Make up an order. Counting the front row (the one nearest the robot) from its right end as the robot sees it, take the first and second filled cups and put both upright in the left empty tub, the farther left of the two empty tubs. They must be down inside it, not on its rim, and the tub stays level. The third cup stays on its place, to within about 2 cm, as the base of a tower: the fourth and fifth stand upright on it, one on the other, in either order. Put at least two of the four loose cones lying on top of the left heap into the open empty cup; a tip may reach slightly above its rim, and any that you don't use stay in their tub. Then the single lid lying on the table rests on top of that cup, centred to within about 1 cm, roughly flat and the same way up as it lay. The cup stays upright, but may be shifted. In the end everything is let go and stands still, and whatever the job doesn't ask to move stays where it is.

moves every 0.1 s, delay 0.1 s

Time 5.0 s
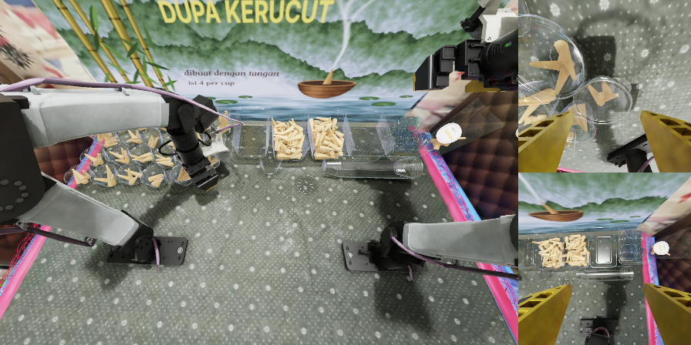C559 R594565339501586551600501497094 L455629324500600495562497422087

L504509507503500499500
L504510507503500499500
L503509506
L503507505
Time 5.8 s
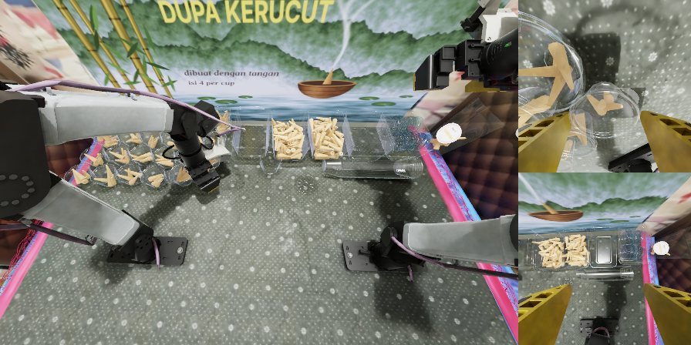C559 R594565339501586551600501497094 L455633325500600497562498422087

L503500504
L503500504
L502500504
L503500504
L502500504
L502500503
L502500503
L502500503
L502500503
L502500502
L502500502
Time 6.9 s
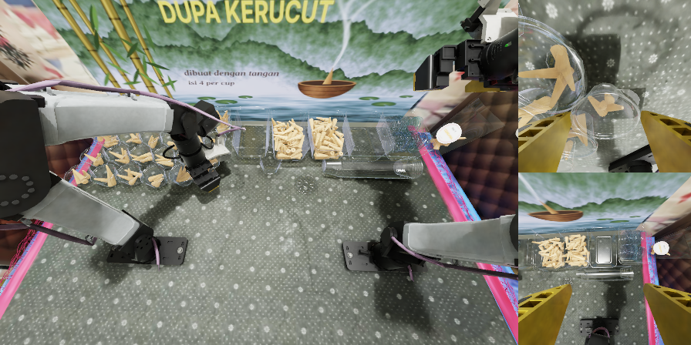C559 R594565339501586551600501497094 L455633325501600498562498422087

hold
hold
hold
L501500501500500500495
L500500501500500500495
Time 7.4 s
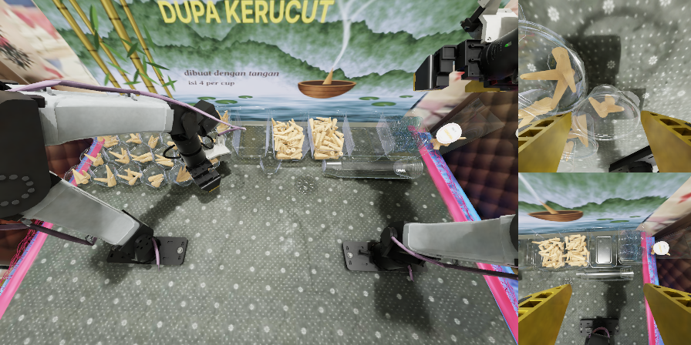C559 R594565339501586551600501497094 L455633326501600498562498422086

L500500500500500500490
L500500501501500500490
L500500501501500500490
L500500501500500499490
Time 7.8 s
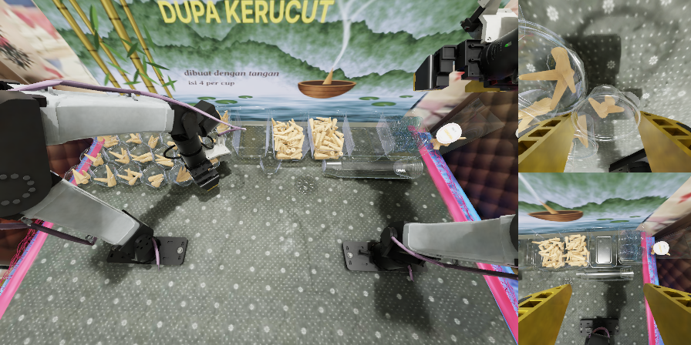C559 R594565339501586551600501497094 L455633326501600498562498422073

L500499500500500499490
L500499500500500500490
L500499500500500500490
L500499500500500500495
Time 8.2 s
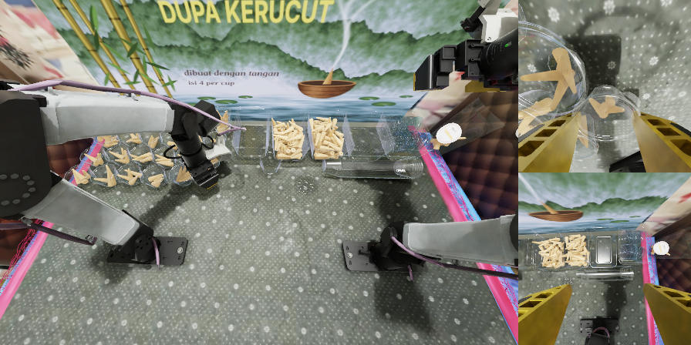C559 R594565339501586551600501497094 L455633326501600499562498422064

L500499500500500500495
L500489500500500500495
L500479500500500499505
L500462500501501500500
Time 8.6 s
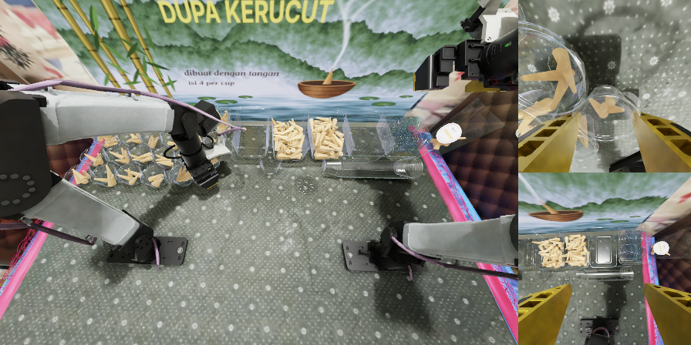C559 R594565339501586551600501497094 L455633326500600498562498422064

L501447501502503499500
L503433504505509500500
L504427504507516502500
L516441516507522504500
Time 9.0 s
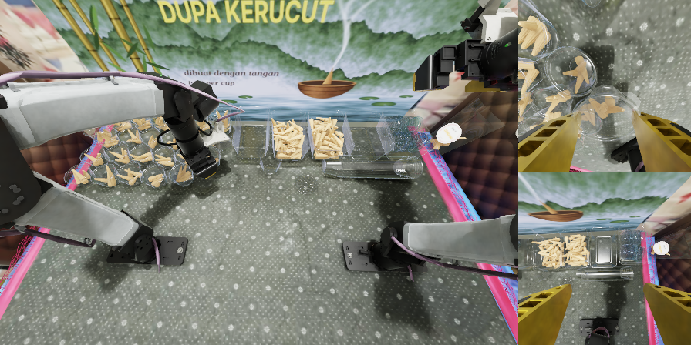C559 R594565339501586551600501497094 L457619329502600503559501419064

L526458529508524506500
L535480541507524506500
L539495549507523507500
L541499553508522505500
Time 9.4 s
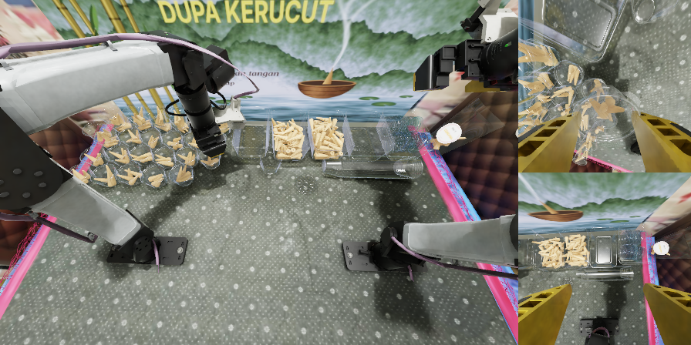C559 R594565339501586551600501497094 L468607339500599511539510409064

L545496557510522504500
L547494559511522502500
L548494560512522502500
L543495553511521502500
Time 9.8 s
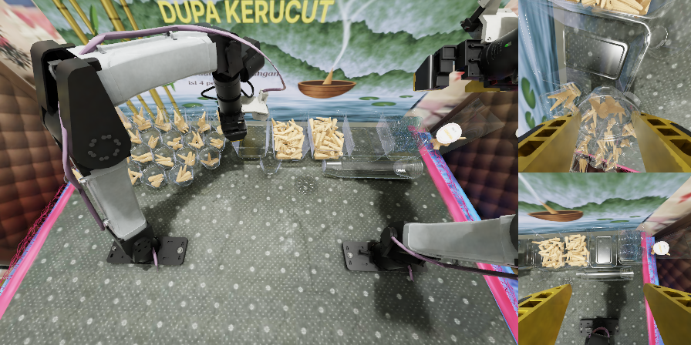C559 R594565339501586551600501497094 L482609356498598518518518403064

L537495547509519502500
L527494535507515502500
L519494526505512502500
L509494512503508502500
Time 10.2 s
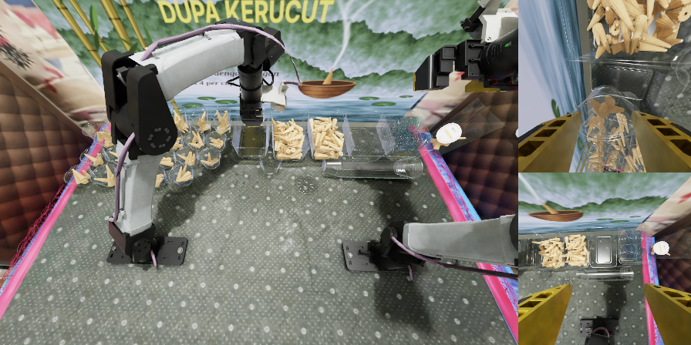C559 R594565339501586551600501497094 L495609371501596527502527404064

L503495505502505502500
L500496501501503501500
L501495501
L501495501
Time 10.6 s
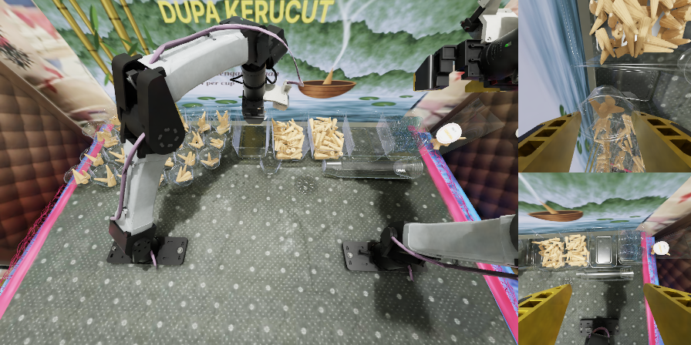C559 R594565339501586551600501497094 L496609373501596527497527404064

L501495501
L501495501
L501496501
L501495501
L501496501
L501495502
L501496501
L501495501
L501495502
L501495502
L501495502
L501495502
L501495502
L501495502
L501495502
L501495502
L501496502
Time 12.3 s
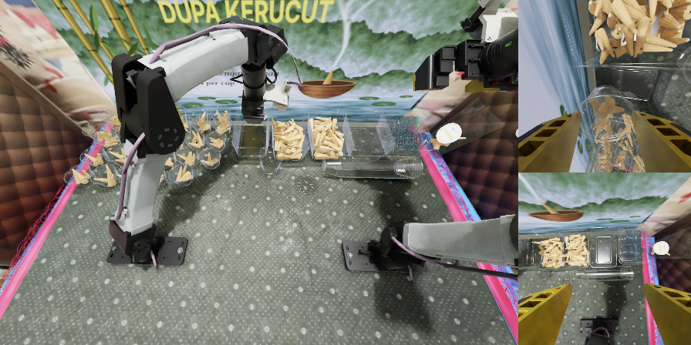C559 R594565339501586551600501497094 L496609373501596527496527404064

L500498501
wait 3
L498510505
L497519510
L498533514
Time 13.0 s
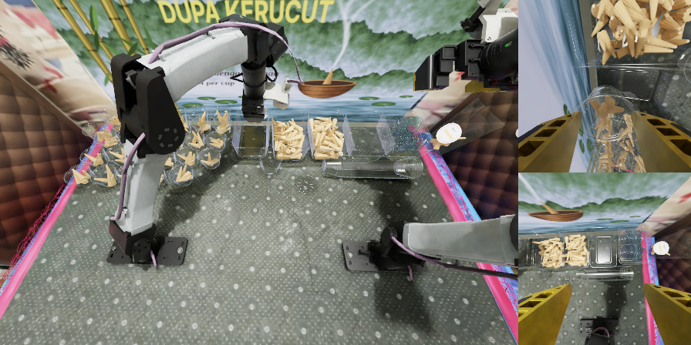C559 R594565339501586551600501497094 L496608373501596528495528404064

L499543515499499500500
L498545516
L499541514
L501533512
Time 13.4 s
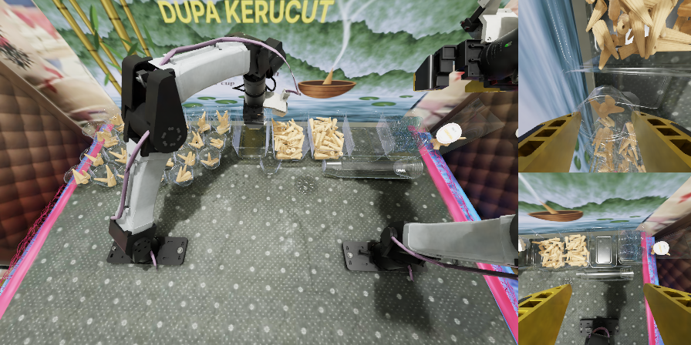C559 R594565339501586551600501497094 L495618376500596527495527404064

L502526511
L502523510
L499522507
L498521506
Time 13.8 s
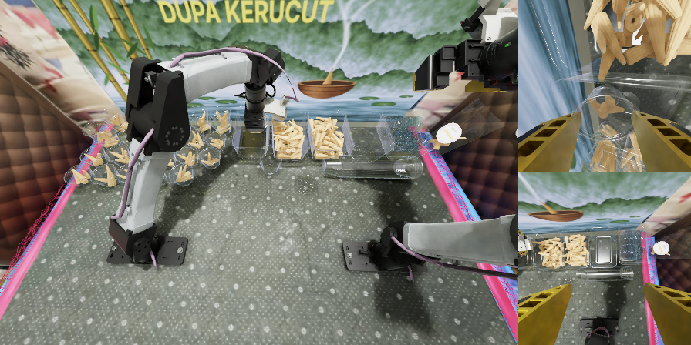C559 R594565339501586551600501497094 L496624378501596529495529404064

L497521505
L498520505
L497521504
L497520503
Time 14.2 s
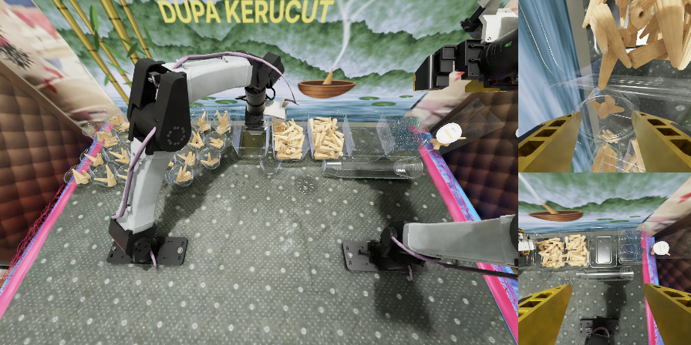C559 R594565339501586551600501497094 L496627379501596529495529404064

L497517502
L497514502
L497512501
L496511501
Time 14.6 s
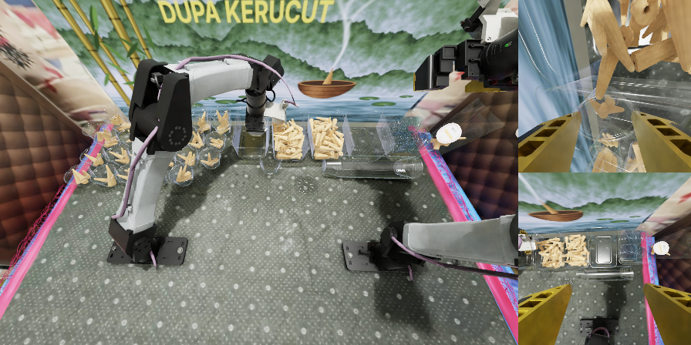C559 R594565339501586551600501497094 L496629380501596529495529404064

L496512501
L496511500
L496511500
L496512500
L496512500
L496512500
L496511500
L496511500
L496510500
L497508501
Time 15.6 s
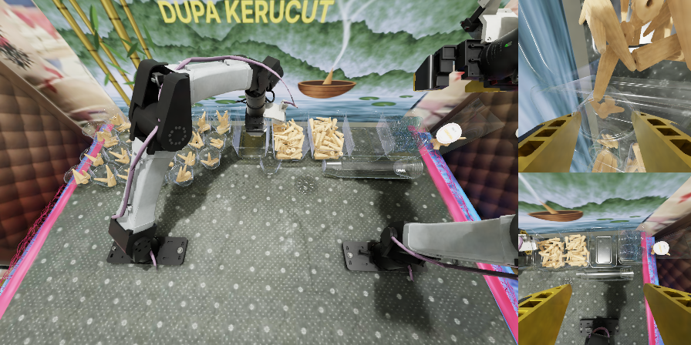C559 R594565339501586551600501497094 L496630380501596529495529404064

L498508500
L498508500
L498508500
L498508500
L498508500
L498507500
L499504500
hold
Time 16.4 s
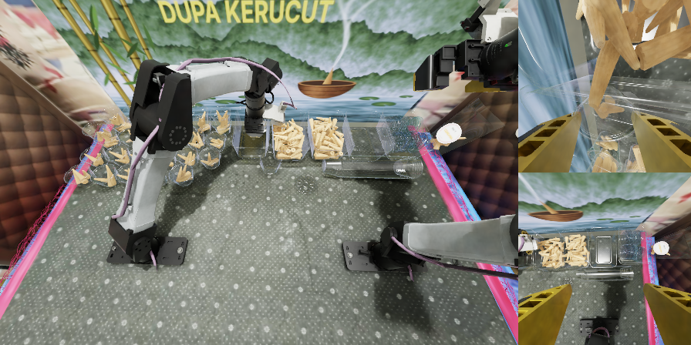C559 R594565339501586551600501497094 L495631380501596529496529404064

L500502499
L500502499
hold
L500502499500499500514
L500502499500499500507
L500502499
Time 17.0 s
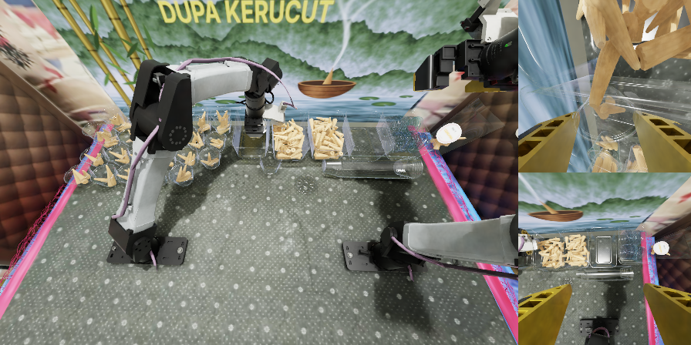C559 R594565339501586551600501497094 L495631380501596529496529404069

hold
hold
hold
hold
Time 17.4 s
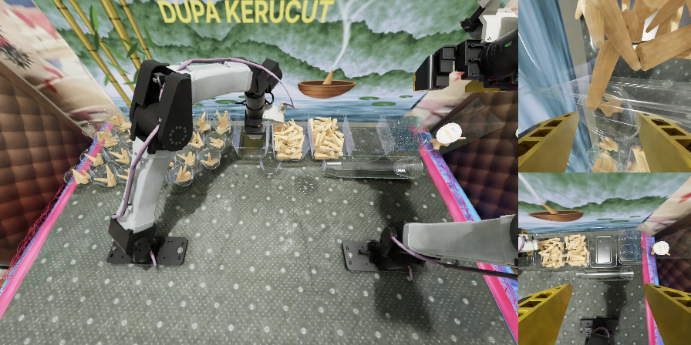C559 R594565339501586551600501497094 L495632380501596529496529404071

L500491497
L500482495
L500467491
L500452489
L496438483499492497500
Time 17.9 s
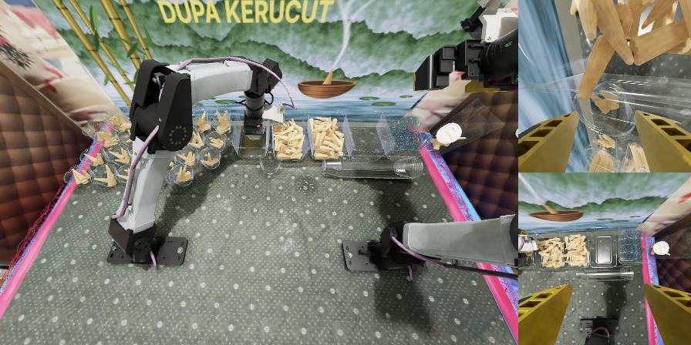C559 R594565339501586551600501497094 L495630379499596526497526404071

L491430474498486496500
L475439461496480495500
L459452452494476495500
L447469446493474495504
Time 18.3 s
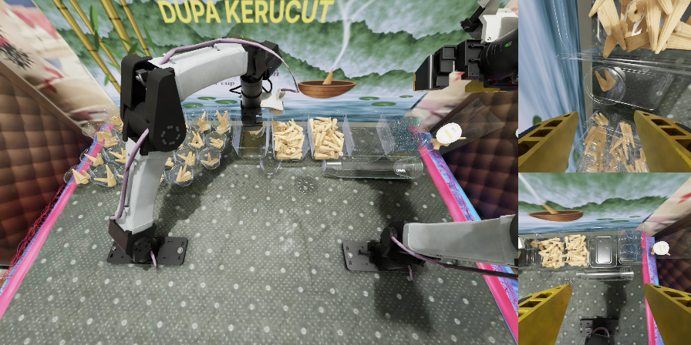C559 R594565339501586551600501497094 L491617373498597524510524404071

L444481447492474494500
L444487453493473494505
L448487456495473493500
L452486457496474492500
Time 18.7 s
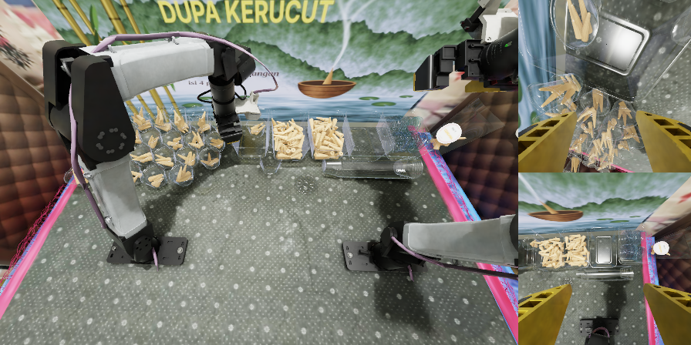C559 R594565339501586551600501497094 L472614356493599513535515408077

L453486456496475492500
L452487456496475492505
L451489455495475493505
L452496454494474493505
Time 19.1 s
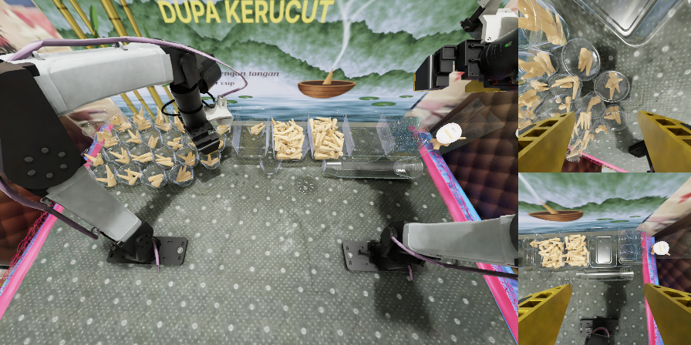C559 R594565339501586551600501497094 L454613343495600507559508420081

L454502453492474494500
L467515462494482495500
L480524472496490496500
L494524486499497496500
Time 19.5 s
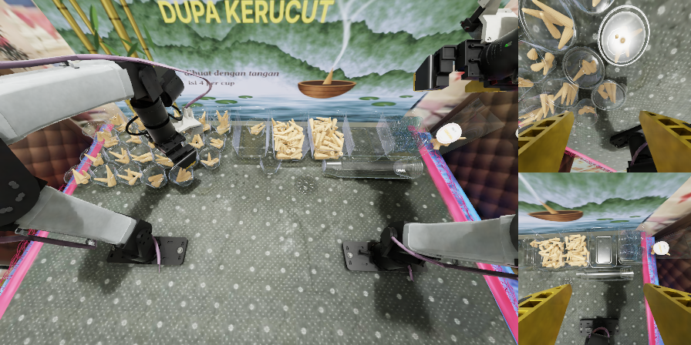C559 R594565339501586551600501497094 L438617330498600498578501438084

L501518497502500496500
L504506505505501496500
L504500505505501497500
L504496503503501498500
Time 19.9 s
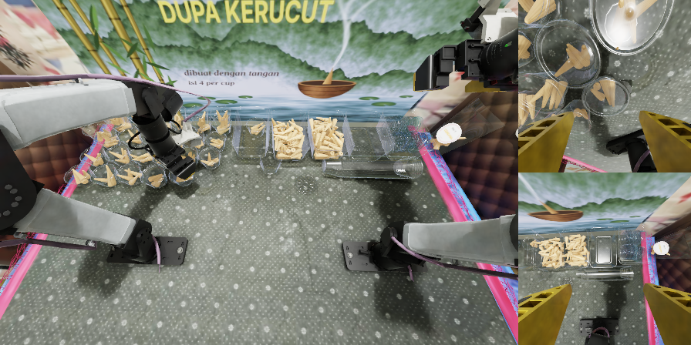C559 R594565339501586551600501497094 L437624328499600497580499439084

L503495500502501498500
L502495499
L502495499
L502495498
L502495498
L502495498
L502495498
L502495498
L502495498
L502495498
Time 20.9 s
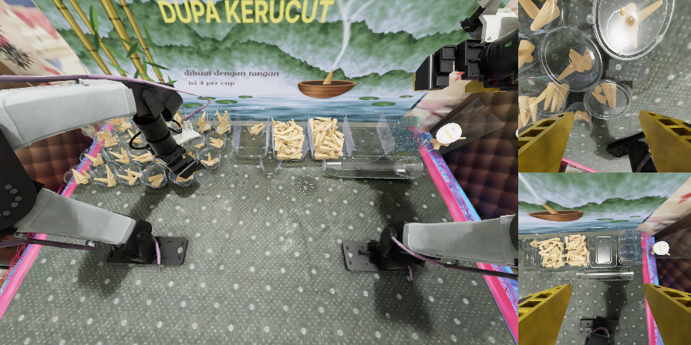C559 R594565339501586551600501497094 L438624329500600498580499439084

L502496498
L501497498
L500498498
L500499498
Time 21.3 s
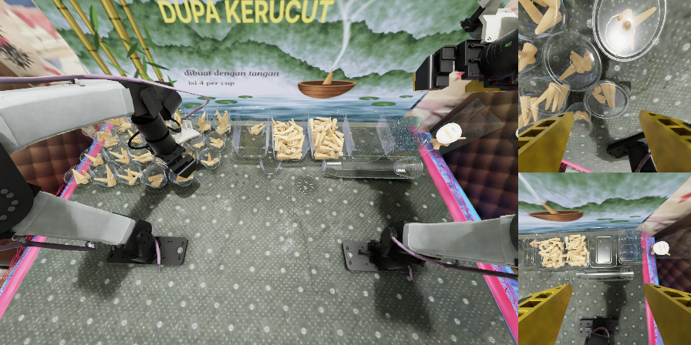C559 R594565339501586551600501497094 L438623329501600500579499439084

L500499498
L500499498
L500499498
L500499498
L500499498
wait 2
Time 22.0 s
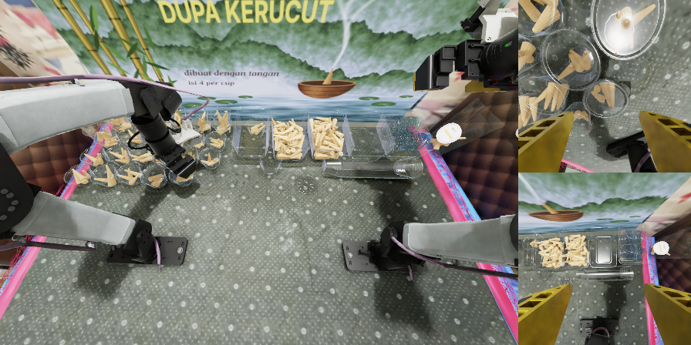C559 R594565339501586551600501497094 L438623328501600499579499439084

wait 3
L499507500
L499514500
L499514500
L499516501
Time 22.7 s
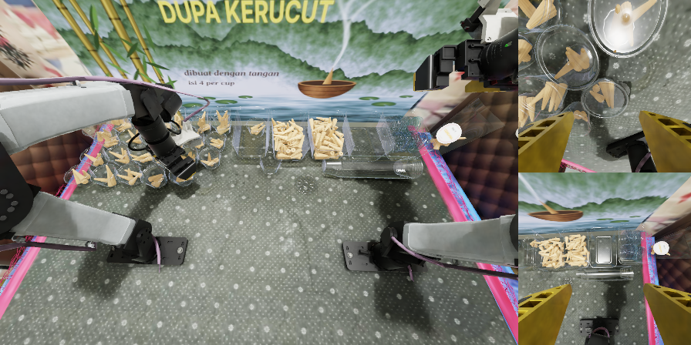C559 R594565339501586551600501497094 L438624327501600498579498439084

L500515503
L499517502
L499516502
L499514503
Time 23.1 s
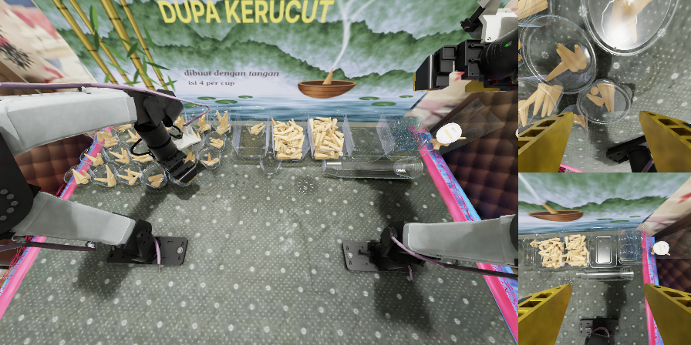C559 R594565339501586551600501497094 L438627327501600499579499438084

L499514503
L499515503
L499516502
L499514502
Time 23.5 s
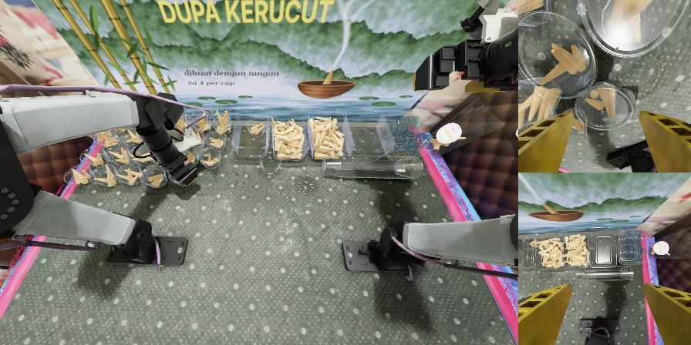C559 R594565339501586551600501497094 L438630327501600499579499438084

L499511502
L499509501
L499508501
L498508500
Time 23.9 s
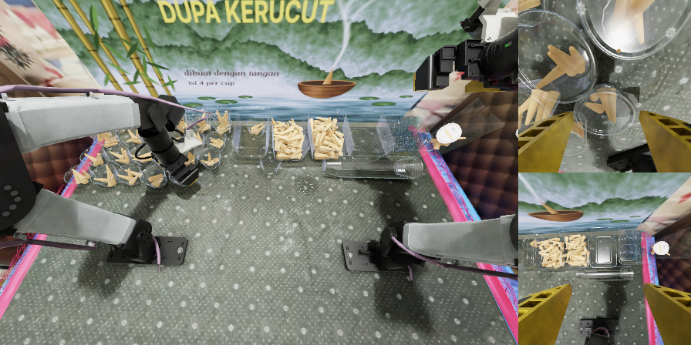C559 R594565339501586551600501497094 L438631327501600500579499438084

L498507500
L498507500
L499507500
L499507499
L499507500
L499507500
L499507500
L499507500
L499507500
L499507499
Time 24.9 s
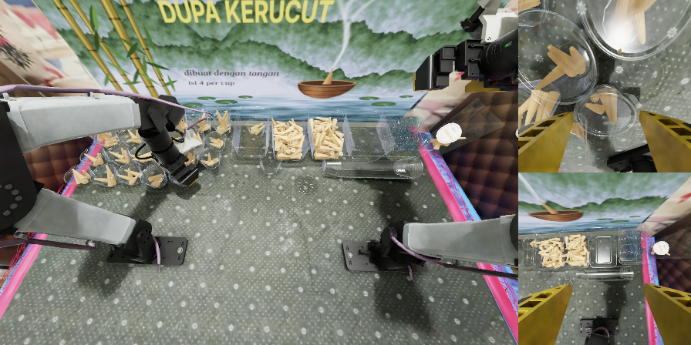C559 R594565339501586551600501497094 L438631327501600500579499438084

L499504499
hold
hold
hold
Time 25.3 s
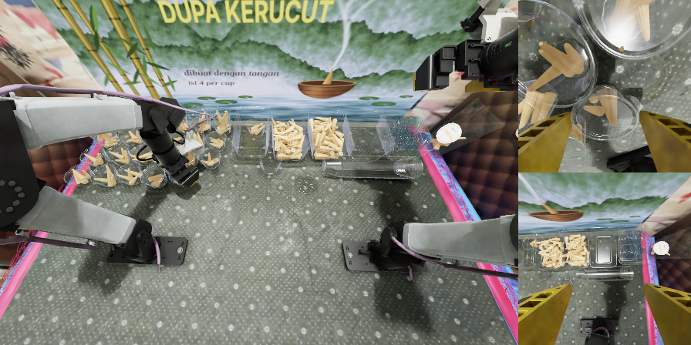C559 R594565339501586551600501497094 L437633327501600499579499438084

L500500501500500500495
L500500500500500500495
L500500500500500500490
L500500500500500500490
L500500500500500500490
